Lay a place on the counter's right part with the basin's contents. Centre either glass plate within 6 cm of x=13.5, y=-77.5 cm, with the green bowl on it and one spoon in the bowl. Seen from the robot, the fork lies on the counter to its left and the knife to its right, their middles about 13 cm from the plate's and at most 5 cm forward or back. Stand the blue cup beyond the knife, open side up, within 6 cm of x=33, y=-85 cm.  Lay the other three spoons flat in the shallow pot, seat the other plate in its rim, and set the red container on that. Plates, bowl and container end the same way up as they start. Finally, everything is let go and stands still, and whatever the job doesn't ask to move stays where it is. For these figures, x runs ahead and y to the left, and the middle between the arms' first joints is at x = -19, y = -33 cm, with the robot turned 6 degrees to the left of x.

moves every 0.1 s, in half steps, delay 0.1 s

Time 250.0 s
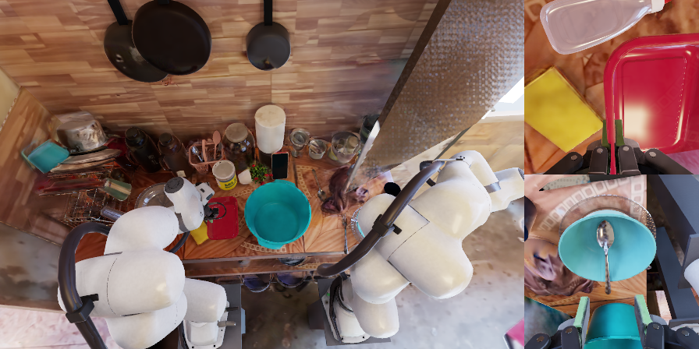C560 R641748346458590506488502401050e573638290 L439782355515599501599485508007e433637271

hold
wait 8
L473496506500494500492
L447488512500488500492
L420478515500480500492
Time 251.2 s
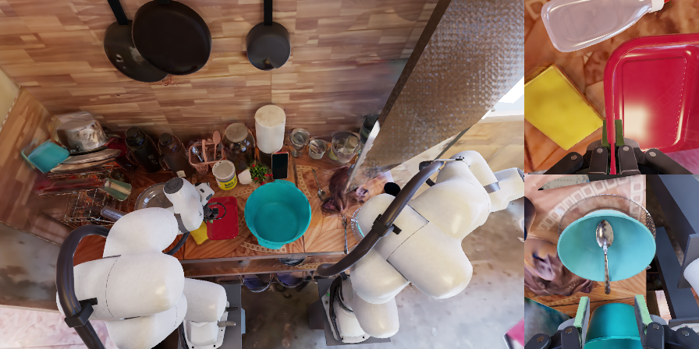C560 R641748346458590506488501401050e572638290 L438782355515599501598485509007e433637270

L405472521500476500492
L401466522500476500492
L403464523500476500492
L403462521500474498492
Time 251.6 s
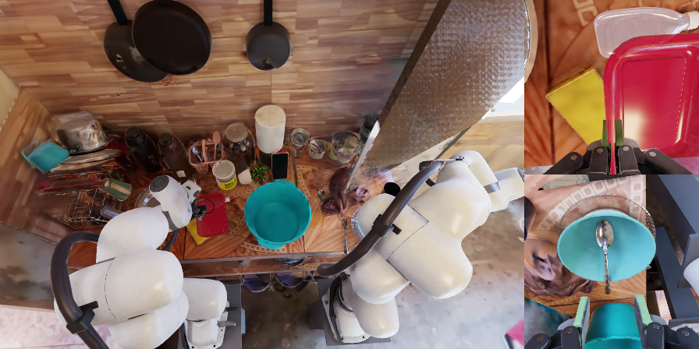C560 R641748346458590506488501401050e572638290 L425779357514599503597486520007e432637269

L405462521500474498492
L403464521500474498492
L403466521500474500492
L401468520498474500492
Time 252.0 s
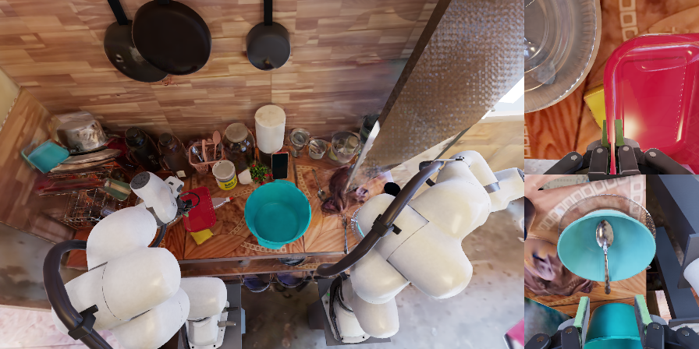C560 R641748346458590506488501401050e572638290 L411774360514599506594485532007e431637268

L401470520498476500492
L399472522496476499492
L397474522496476499492
L395478521496476499492
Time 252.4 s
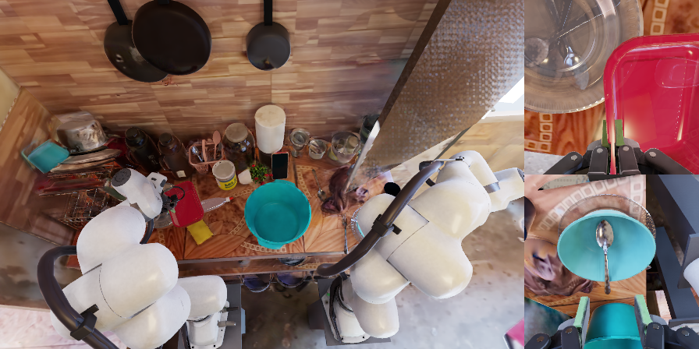C560 R641748346458590506488501401050e572638290 L398769362513599508589485543007e430637269

L393482523496476499492
L395486523498476500492
L399498524498480500492
L409508524498484498492
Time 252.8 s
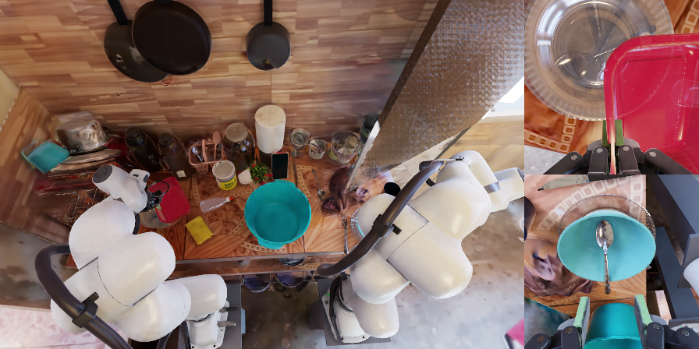C560 R641748346458590506488501401050e572638290 L383766364511599509584486553007e429637273

L421516524499488496492
L431518523499492496492
L444516519
L453516517
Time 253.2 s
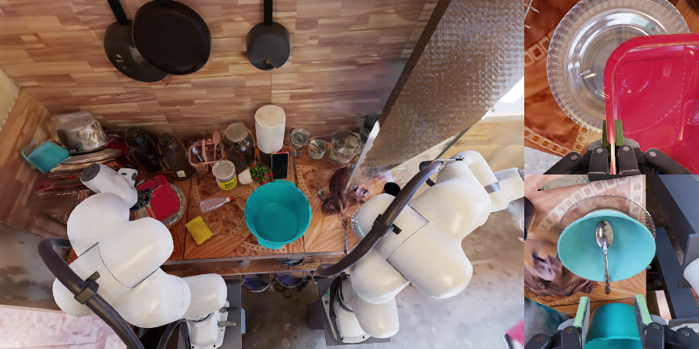C560 R641748346458590506488501401050e572638290 L373767366510599509579486559007e427638281

L461514516
L466512513
L470512511
L472510512
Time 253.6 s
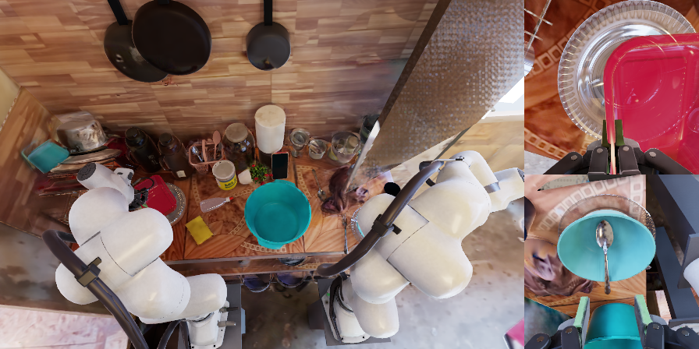C560 R641748346458590506488501401050e572638290 L368769367510599508579487560007e425639286

L472510510
L472510510
L476508508
L482506509
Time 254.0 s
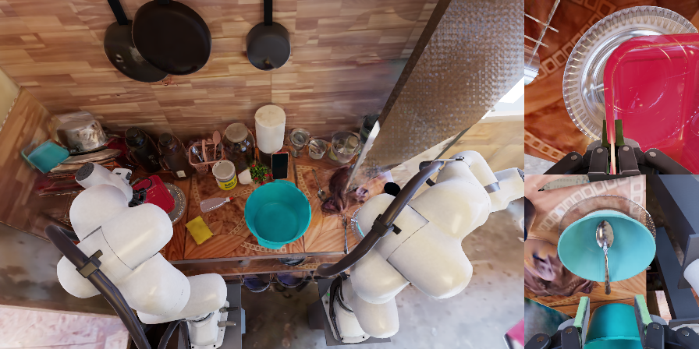C560 R641748346458591506488501401050e572638290 L366770368511599508579487560007e424640289

L487502508
L489500508
L489500506
L491500507
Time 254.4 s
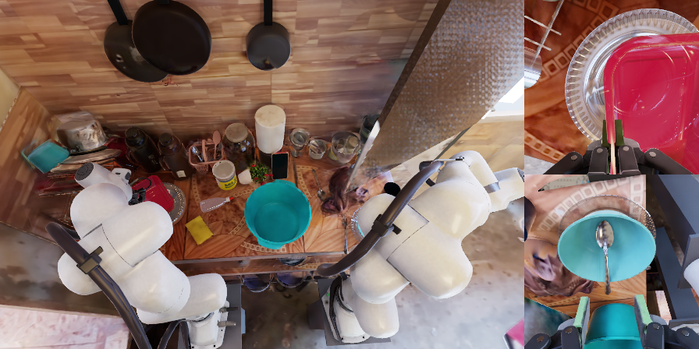C560 R641748346458591506488501401050e572638290 L365771368511599508579487560007e424640290

L491500505
L493502503
hold
hold
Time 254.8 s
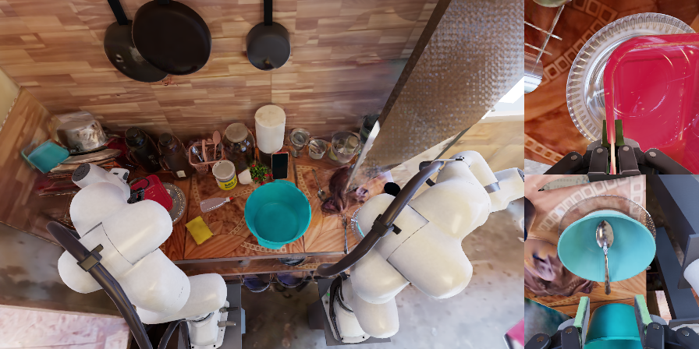C560 R641748346458591506488501401050e572638290 L364771368512599509579485559007e424640291

hold
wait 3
L502512500
L502524500
L502538500
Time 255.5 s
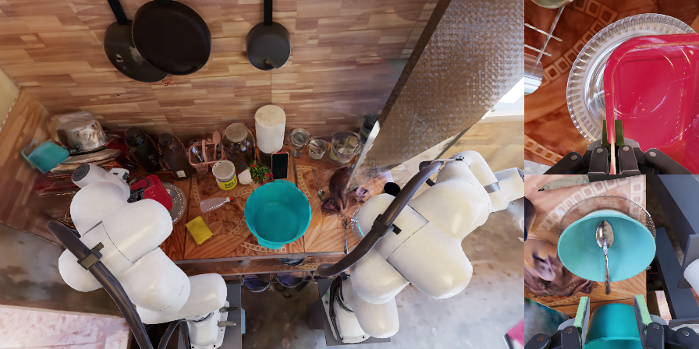C560 R641748346458591506488501401050e572638290 L364771369512599509579485559007e424641292

L500548500
L498550502
L495548503
L495536503
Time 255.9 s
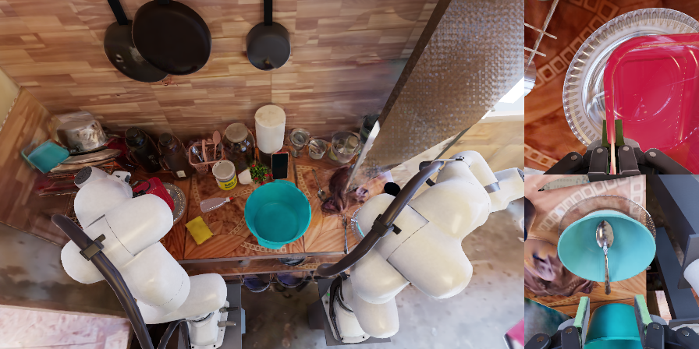C560 R641748346458591506488501401050e572638290 L364777368514599508579484559007e423642296

L497524506501498506492
L497514506501498506492
L499506506
L499504506
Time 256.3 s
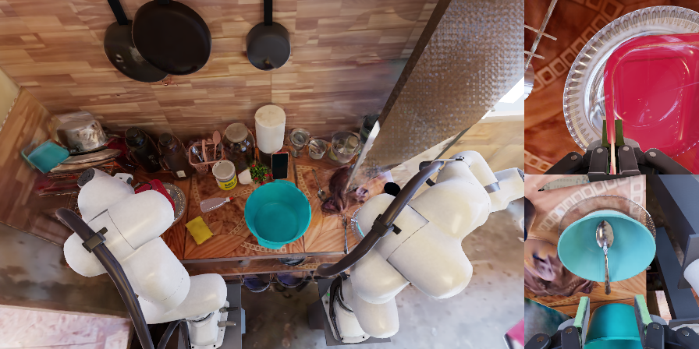C560 R641748346458591506488501401050e572638290 L364780368514599507579485559007e422643299

L499504506
L501504504502498502530
L502506500502498502530
L503504496502498500530
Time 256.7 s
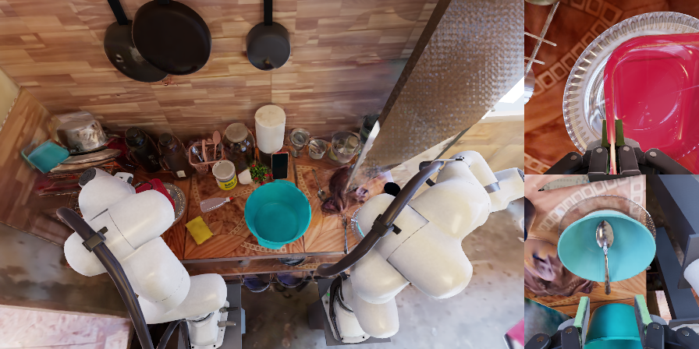C560 R641748346458591506488501401050e572638290 L363780369512599508580485559013e422643299

L503504494500498500520
L501502494500498500510
hold
hold
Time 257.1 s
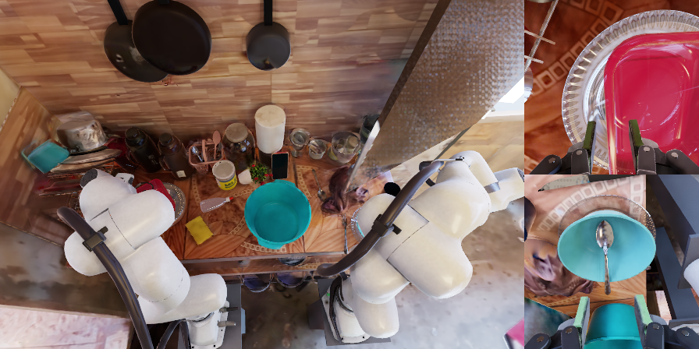C560 R641748346458591506488501401050e572638290 L364781369512599509579486559038e423643299

hold
hold
L502496500
L502496500
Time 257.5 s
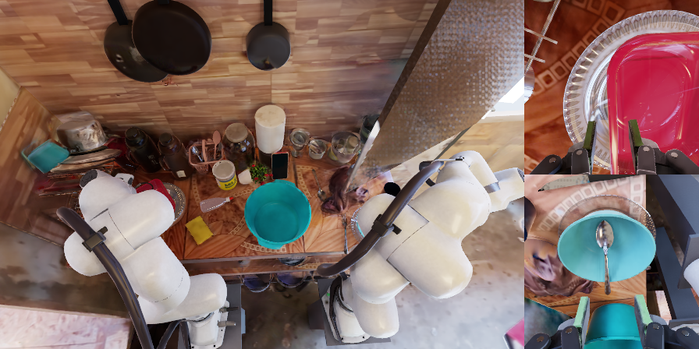C560 R641748346458591506488501401050e572638290 L364781368511599509579486560038e422643298

L502496500
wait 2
L498476498
L497456495
L495422491
L496394485
L513380480
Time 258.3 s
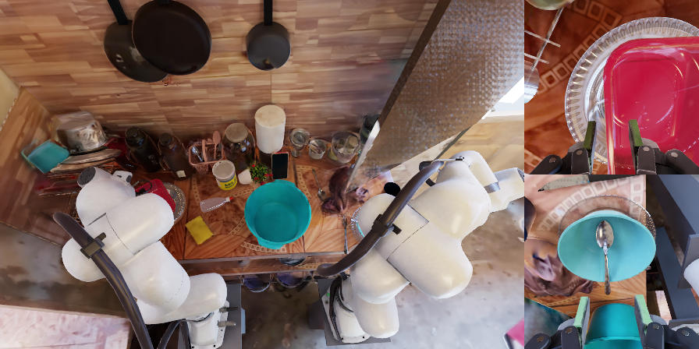C560 R641748346458591506488501401050e572638290 L363775369510599510579486560038e423641294

L530374481
L539396482
L543420483
L535456485
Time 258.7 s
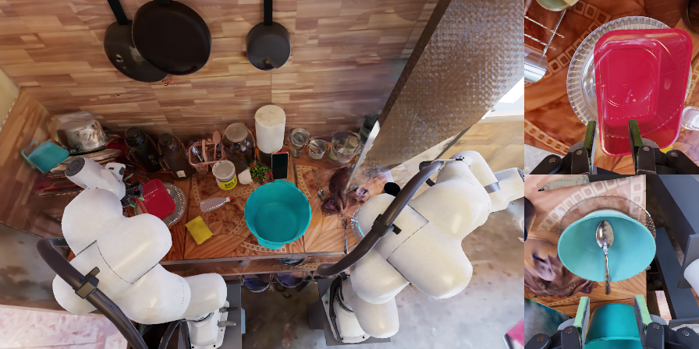C560 R641748346458591506488501401050e572638290 L366758368510599511579485560038e426638281

L525482486494502497500
L514498486494502497500
L508504487492502499500
L506506489492502499500
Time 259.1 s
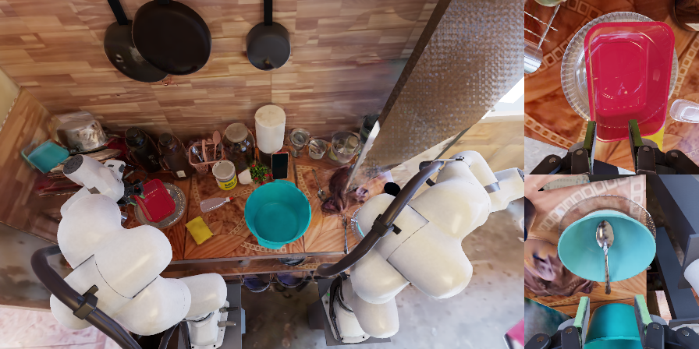C560 R641748346458591506488501401050e572638290 L369754368511599512579484560038e427638275

L506504491494502499500
L505502495
hold
hold
